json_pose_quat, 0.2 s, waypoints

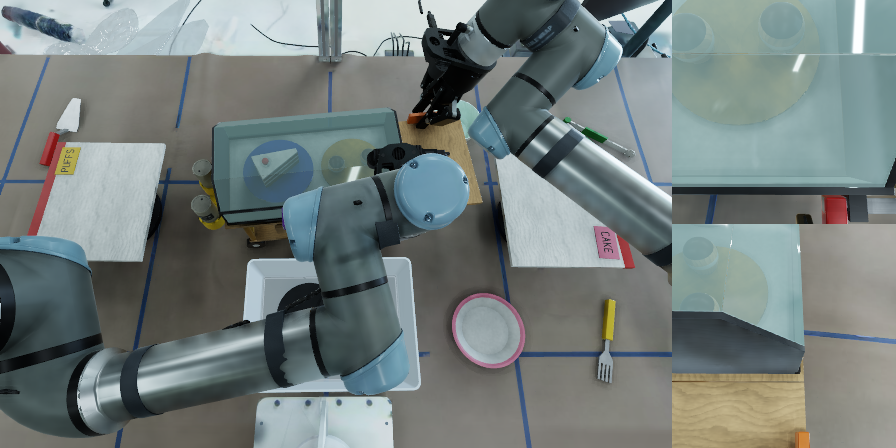R 643 -212 186, -3 33 -94, 100 9 0, 34. L 410 -126 172, 23 2 -97, 9 -100 0, 0. Camera 177 -26 811, 35 -1 -94, -2 -100 0
{"right": {"position": [0.643, -0.212, 0.186], "rotation": [0.124, -0.666, -0.727, -0.115], "gripper": 0.034}, "left": {"position": [0.410, -0.126, 0.172], "rotation": [0.004, -0.992, -0.043, -0.116], "gripper": 0.000}}

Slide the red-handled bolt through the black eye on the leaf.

{"right": {"position": [0.643, -0.219, 0.202], "gripper": 0.035}, "left": {"position": [0.410, -0.119, 0.180], "rotation": [0.004, -0.992, -0.043, -0.115]}}
